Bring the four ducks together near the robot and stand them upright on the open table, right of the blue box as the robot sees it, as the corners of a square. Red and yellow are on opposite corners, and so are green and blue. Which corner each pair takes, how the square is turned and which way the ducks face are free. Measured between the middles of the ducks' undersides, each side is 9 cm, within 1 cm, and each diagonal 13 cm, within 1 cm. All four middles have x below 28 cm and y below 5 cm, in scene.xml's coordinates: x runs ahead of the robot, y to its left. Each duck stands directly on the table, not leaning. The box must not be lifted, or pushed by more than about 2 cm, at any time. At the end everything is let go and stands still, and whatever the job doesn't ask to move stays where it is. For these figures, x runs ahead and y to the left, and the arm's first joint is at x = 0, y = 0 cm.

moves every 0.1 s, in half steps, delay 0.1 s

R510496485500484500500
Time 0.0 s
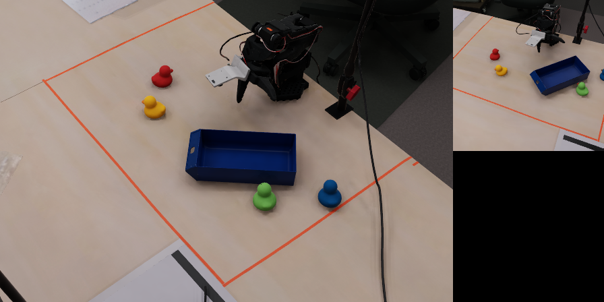C549 R510722471468590469459516590115

R523492471502464500500
R540482450502436502486
R555478432503418505486
R567474419503414505477
R573472412503418505484
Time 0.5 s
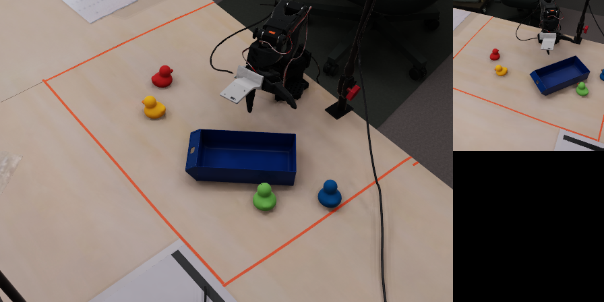C549 R521718457487590459418514556098

R577474407501426506477
R582476404501434506484
R584482404501442506476
R584488406501450506483
R574500418499460506480
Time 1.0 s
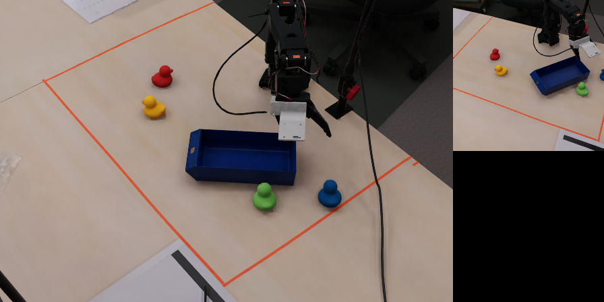C549 R540713430505591459400508505063

R566508429499468504488
R548516455501478504490
R533518473498486502495
R518512491500492502500
R514504500500494500500
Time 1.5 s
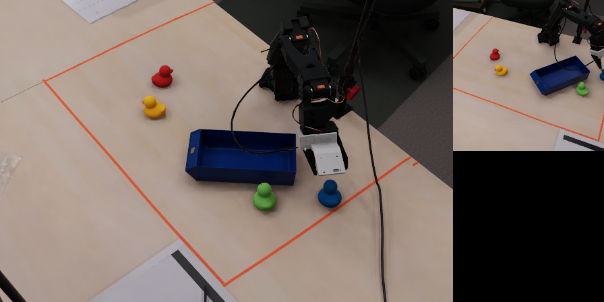C549 R548716419509591460401505491049

R512500502
R512500504500494500500
R512500504500494500500
R512502504
R506500503
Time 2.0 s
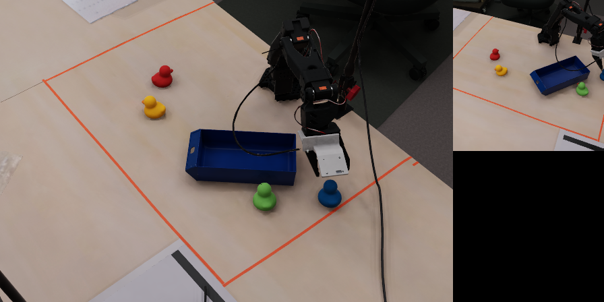C549 R549716419509591460401505489048

hold
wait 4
R505522493
R508540485500498500500
R508538489502498500491
R507524491500498500491
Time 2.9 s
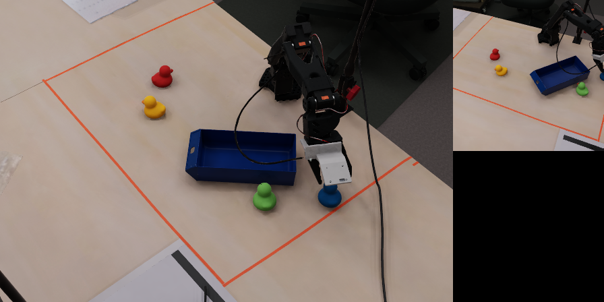C549 R551722417510591461401505487046

R509510493498496500461
R509504497500496500466
R506492499498498500478
R500486500500500500492
R491472503500502500492
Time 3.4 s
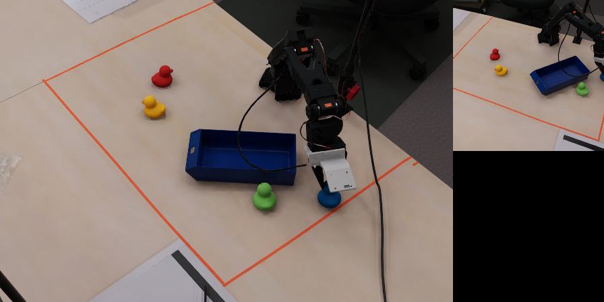C549 R553724417511591461401505485016

R485460506500506500492
R488470502
R492490499
R494496497
R496496499
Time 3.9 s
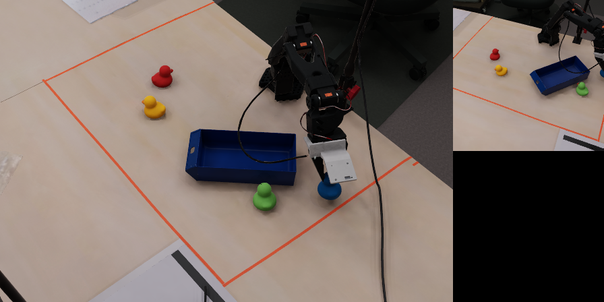C549 R552719418510592461401505485016

R496496499
R494498497
R496496497
R498498500
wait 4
R495476507
R492454513
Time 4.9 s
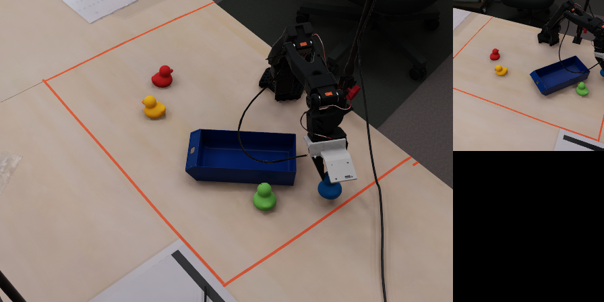C549 R552717419510592461401505485016

R462454549502510500490
R433458581502520500490
R416484598506530501490
R417502602506534501490
R415512604504546499490
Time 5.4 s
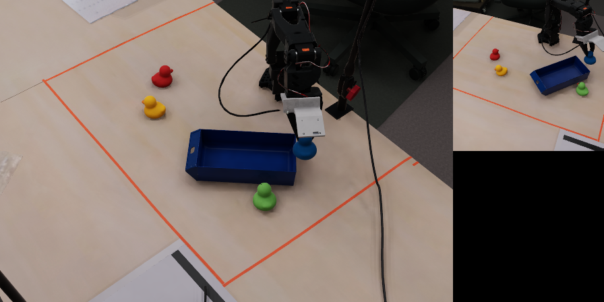C549 R536707438503591459400505504016

R415516602502554500490
R420520597504564499490
R425522593504574499490
R434522583502576498490
R442520574502576498490
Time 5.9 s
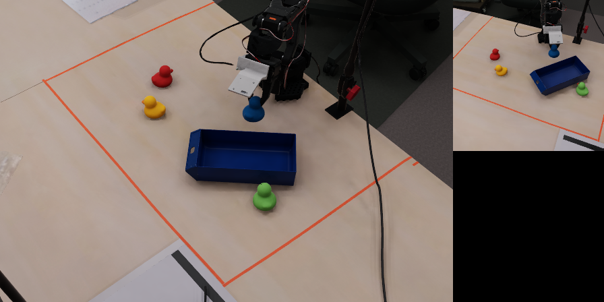C549 R516710461481591463417505555016

R445520568502576500490
R445520564500578500490
R447524567502578498490
R444526570500576498490
R444532574503572496490
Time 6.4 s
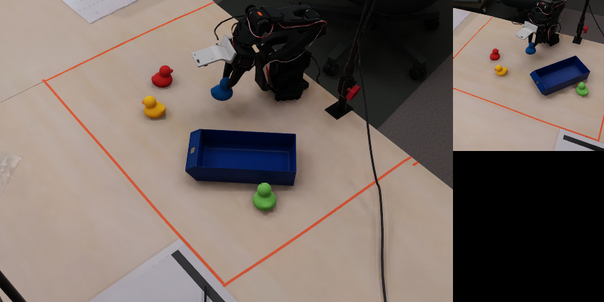C549 R501715479461591485475505597016

R444538574501566496490
R464534551501542496490
R483528528501522496490
R494526513500508498506
R501526504
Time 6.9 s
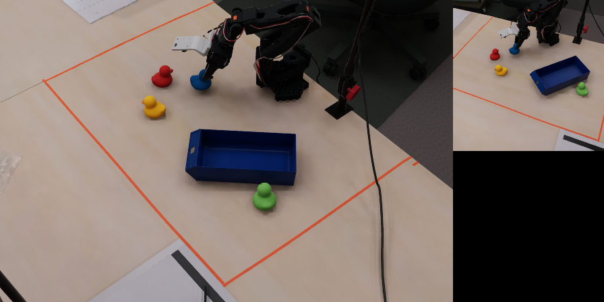C549 R490722493458591501516506599016

R505514507500506498521
R506504511500510498521
R505504507501506496515
R504504503
R504504503
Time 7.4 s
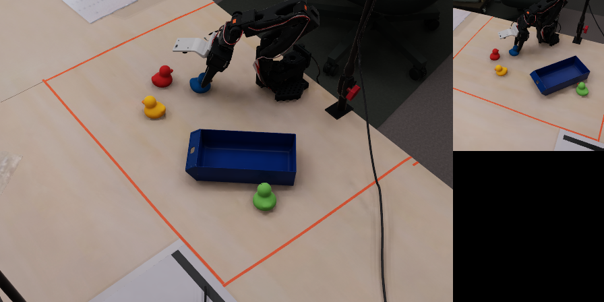C549 R490724494458591503518506598036

R504504503
R504502503
hold
hold
hold
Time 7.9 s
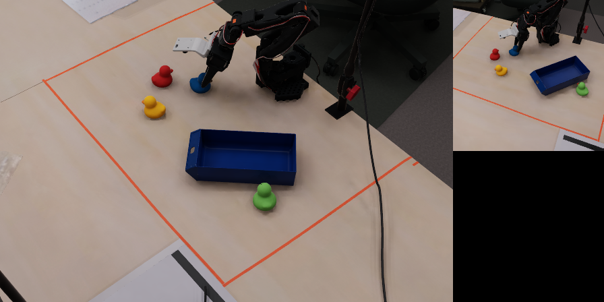C549 R490724494459591503519505598036

hold
R495476495500498502500
R489452492499494504500
R461442476498486500500
R443444461498480490500
R429464448498476488506
R422482445498480490506
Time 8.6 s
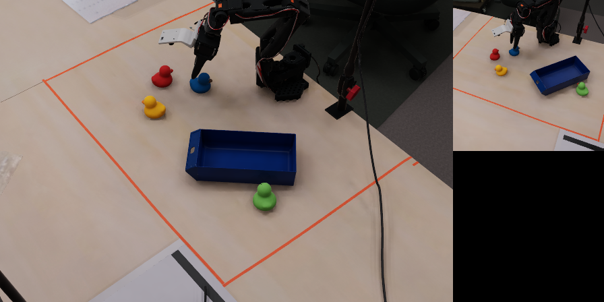C549 R482714490466594499511505599037

R429498446498484486507
R433500451500488490500
R446504457499492492500
R453504462499494494500
R470508473500494498500
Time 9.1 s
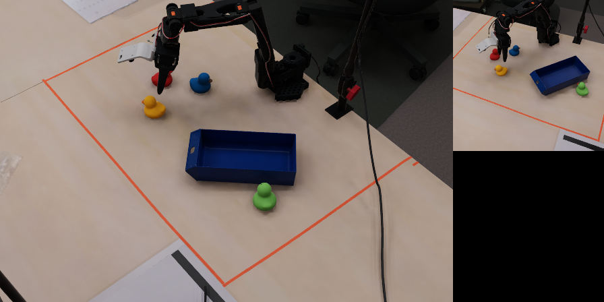C549 R465715478480598496502505600044

R481508481500496502500
R492504487
R498500490
R501498492
R501500492
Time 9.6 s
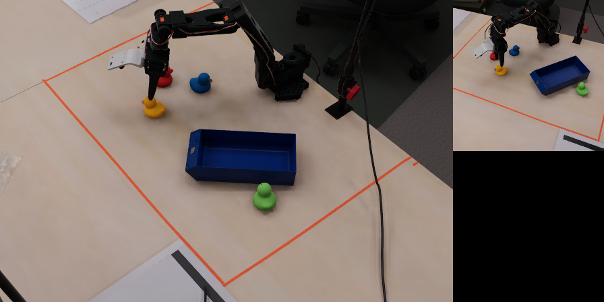C549 R462716477479598496501505600044

R501500492
R499498492
R501500494
hold
hold
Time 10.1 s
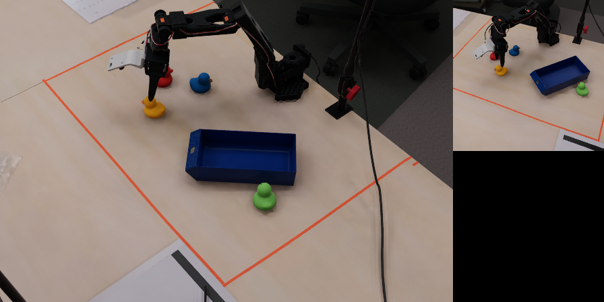C549 R462716476479598495500505600044

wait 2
R496524497500498498500
R492548497
R497546495501498496495
R497530493500498498495
R496514489500496502463
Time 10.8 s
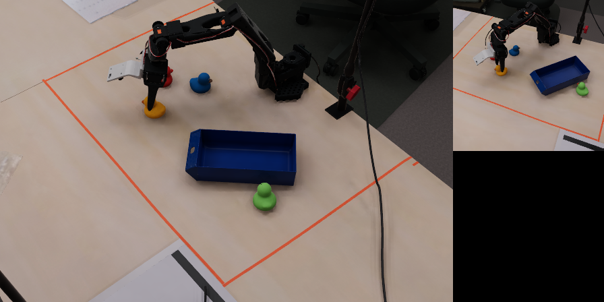C549 R461723475480598495499505600041

R498504490500496500466
R497490493500498502478
R498484500500500502487
R505470497500498502487
R511462496500496502487
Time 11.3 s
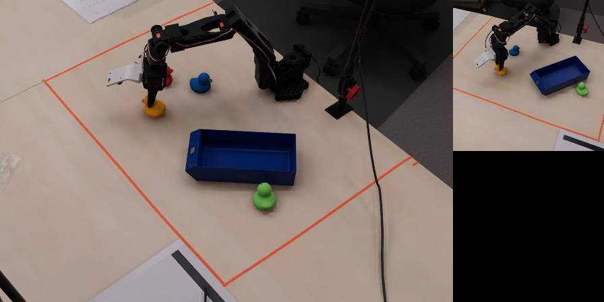C549 R462722474482598495497504600021

R505472497
R498490500
hold
hold
hold
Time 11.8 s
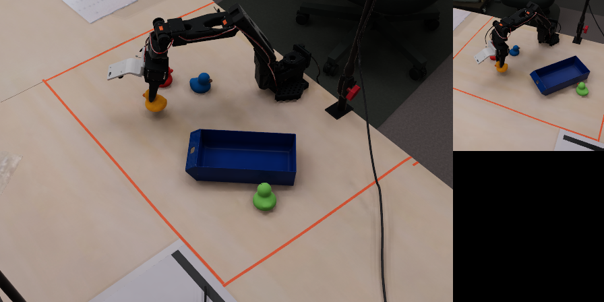C549 R462718473479598494496505600021

hold
R510504498
R521508497500498498490
R545506495500492498490
R564500494500488500490
R574508493500486498490
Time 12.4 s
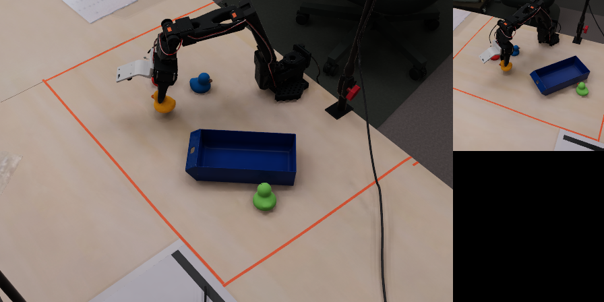C549 R470718472480598494491505600021

R574514495500486498490
R551520496500490498490
R527524498500494500490
R512526500
R506526501500500498490
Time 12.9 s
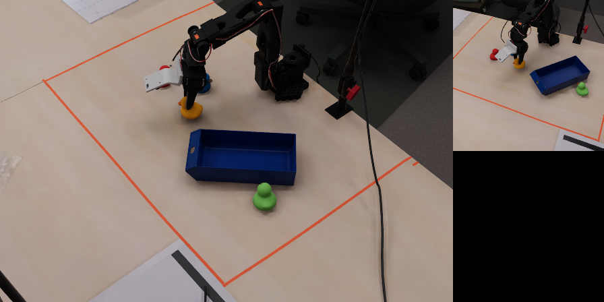C549 R481723471481598492483505599021

R501516508500504498518
R496502515500508502518
R498502514500508500513
R501502506
R499504506
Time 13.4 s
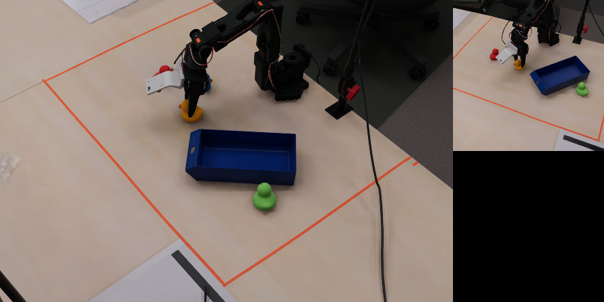C549 R481724471480598492484505599036

R499504506
R499502506
R499502506
R499502504
hold
hold
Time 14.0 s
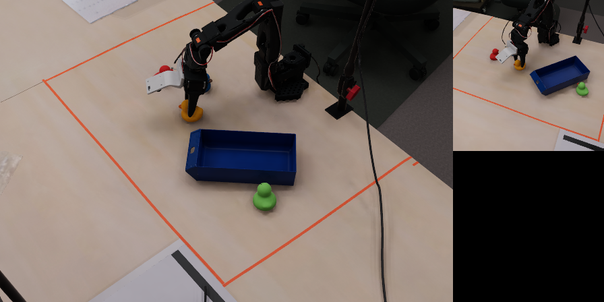C549 R481725472480598492485505599036

hold
R501474494500496502500
R504448488500492502500
R526434453499470506500
R548432425497448508500
R566458403497430508505
R571482398497426508505
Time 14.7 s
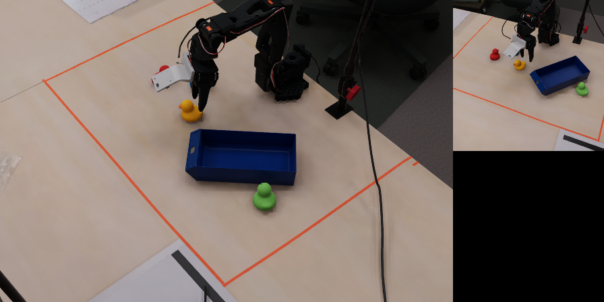C549 R490712459481597486457505590037

R577496395495426505505
R575500394495430507500
R577506397493436507500
R577508397491440507500
R574512404493448505505
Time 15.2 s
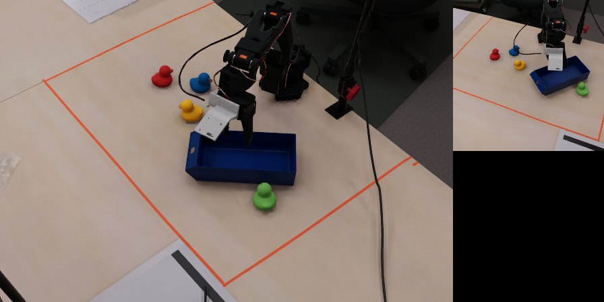C549 R507712435488595473416505555042

R571514410495456503505
R550514437495470503500
R532510465496482501500
R515504482498490502500
R511500494500492500500
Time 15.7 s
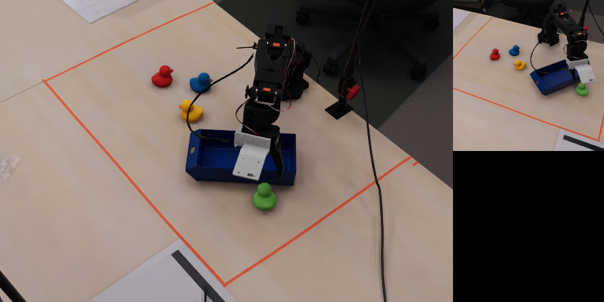C549 R518716418494594467405504530046

R509498497
R509500497
R510500500
R510498500
R506500501
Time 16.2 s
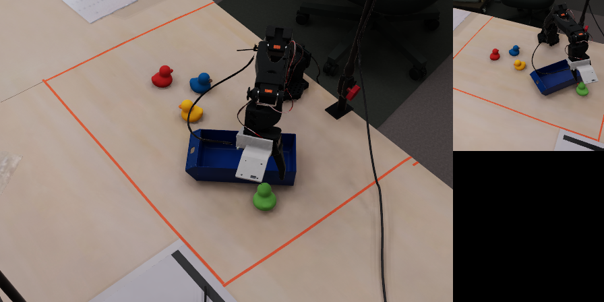C549 R519716418494594466404504529046

hold
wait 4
R500520490498500500500
R501538480
R502538484498498500493
R504526486498498500493
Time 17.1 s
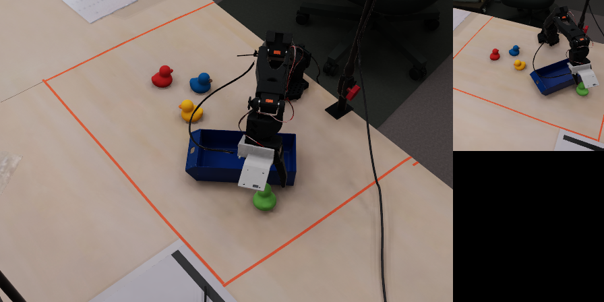C549 R520722415494594466404504527044

R506514491498498500463
R509506495498496500466
R507490495498498500478
R500484500498500500491
R491470505498504500491
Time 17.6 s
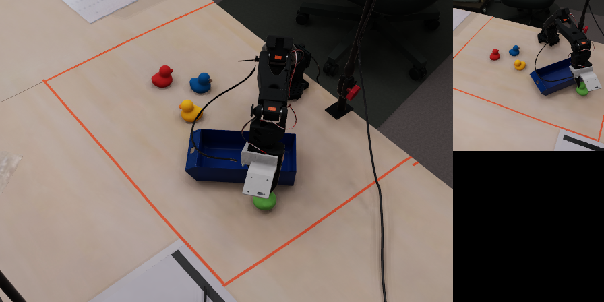C549 R521723414495594466403504526017

R482464509500508500491
R483474503498506500490
R492488499
R492496499
R492496499
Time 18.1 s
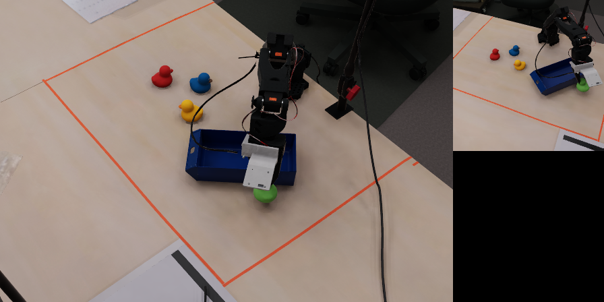C549 R521719415495594467403504526017

R492498499
R494498501
R494498501
R496500499
hold
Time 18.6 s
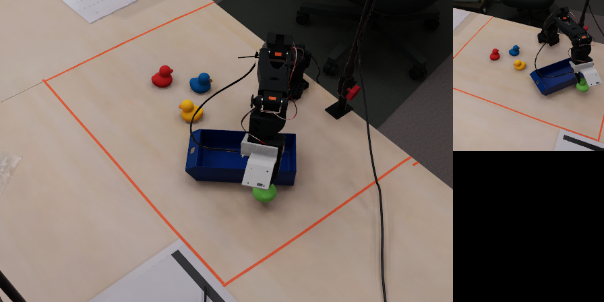C549 R521718415495594466404504526017

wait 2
R500476502
R499454504
R469436532496514499490
R439430565498530500490
R417462588502544498490
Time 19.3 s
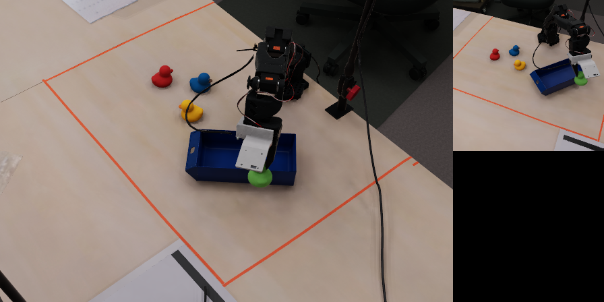C549 R513705422491593465407504537017

R412500594502548498490
R409520599504554499490
R412524597502558498490
R412530596500560500490
R412532596500562500490
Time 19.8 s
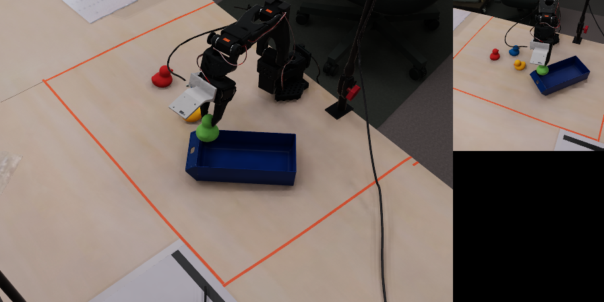C549 R491708445477594474433504575017

R412536594500560498490
R411538591500558500490
R420546587500550498490
R427546580500544498490
R450534551500528502490
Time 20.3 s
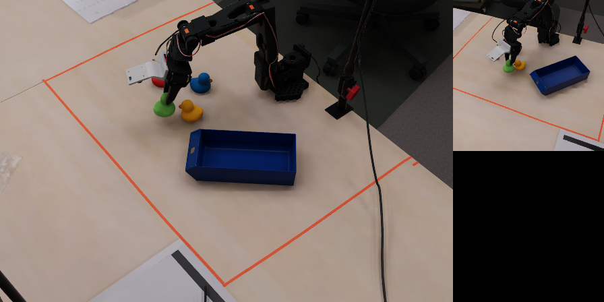C549 R467719472468594490484504599017

R471526528500514502490
R491526509500504498506
R500528502
R501512504500502500521
R502502510500504500521
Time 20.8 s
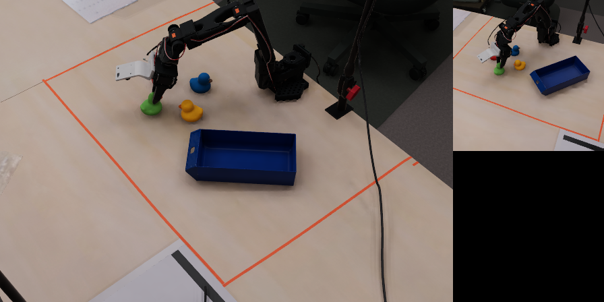C549 R463724476465593492491505599022

R501500506500504500515
hold
hold
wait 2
R500480498
R500458498500498502500
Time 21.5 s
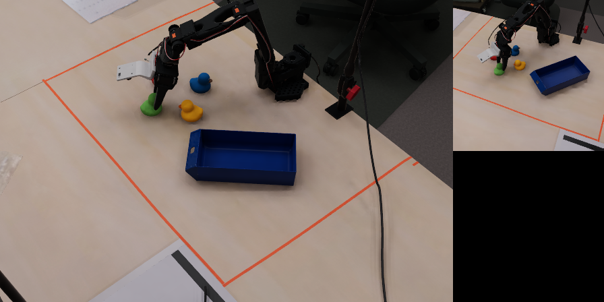C549 R464724477468594493492504600037

R508432501500498502510
R520420503500500502510
R522444503500500502515
R524474504500500498510
R516492502501500496506
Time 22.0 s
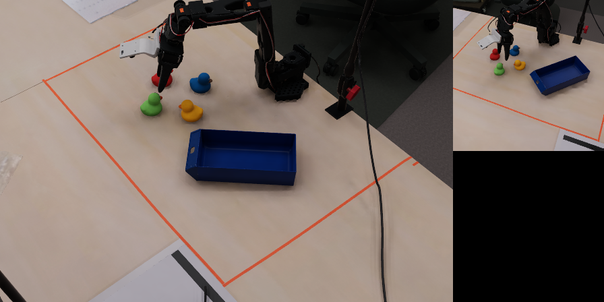C549 R467709478465594493492505600053

R506500501
R504504501
R504502501
hold
hold
hold
